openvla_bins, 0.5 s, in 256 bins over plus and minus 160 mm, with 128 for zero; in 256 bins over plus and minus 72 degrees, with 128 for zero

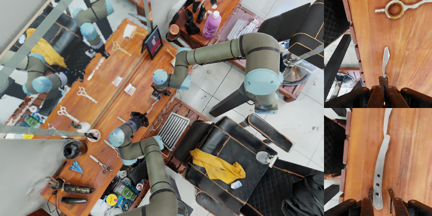R -5 -101 1244, 0 19 98, -87 -48 10, 25. L -104 41 1146, 36 -34 87, -82 -57 11, 0. Camera 1221, 0 -19 -98

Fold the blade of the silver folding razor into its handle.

116 116 111 127 128 129 0 144 106 138 128 128 128 0
